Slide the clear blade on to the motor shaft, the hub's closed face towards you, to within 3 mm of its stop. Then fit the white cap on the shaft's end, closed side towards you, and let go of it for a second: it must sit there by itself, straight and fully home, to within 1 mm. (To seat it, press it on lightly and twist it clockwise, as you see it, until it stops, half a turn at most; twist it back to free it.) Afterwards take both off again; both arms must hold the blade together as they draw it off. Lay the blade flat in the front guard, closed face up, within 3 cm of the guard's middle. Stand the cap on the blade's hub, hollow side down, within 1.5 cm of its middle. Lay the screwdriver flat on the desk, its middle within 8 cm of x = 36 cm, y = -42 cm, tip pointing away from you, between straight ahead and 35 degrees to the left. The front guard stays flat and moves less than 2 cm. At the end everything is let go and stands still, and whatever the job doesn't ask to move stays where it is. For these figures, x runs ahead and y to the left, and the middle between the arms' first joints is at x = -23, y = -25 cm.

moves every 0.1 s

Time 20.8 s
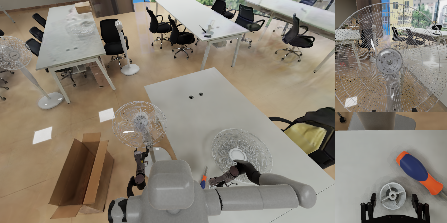C549 R577789318456588484466500594070e632670284 L446756380488521597599500512071e438746238

R495511496
R497504497
hold
hold
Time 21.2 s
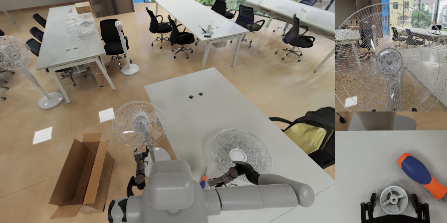C549 R576791317456588484466500594070e632671285 L446756380488521597599500512071e438746238

R499501500500500500469
R499501500500500500469
R499500500500500500479
R500500500500500500489
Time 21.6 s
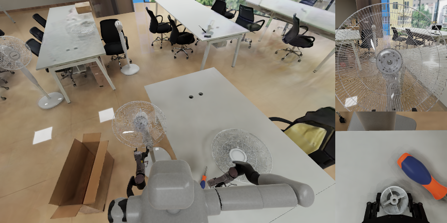C549 R576791317456588484466500594050e632671285 L446756380488521597599500512071e438746238

R500500500500500500489
R500500500500500500489
R497486501499501501490
R495472503
R484471514495505503490
R472476522490508507490
